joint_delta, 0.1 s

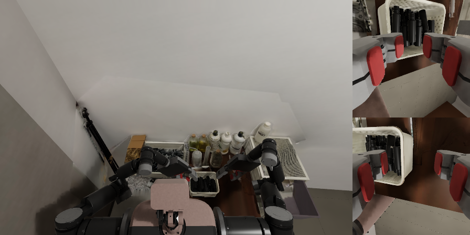R joints -44 71 -109 121 72 -131 -114, 349 -320 149, 3 32 -95, -3 -95 -32, 86. L joints -138 -115 151 -91 -42 94 -89, 325 -106 172, 1 -56 -83, -2 -83 56, 40. Camera -126 -27 1223, 69 2 -73, 0 -100 -2

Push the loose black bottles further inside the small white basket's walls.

R538589340521458482642481 L500500500500500500500499
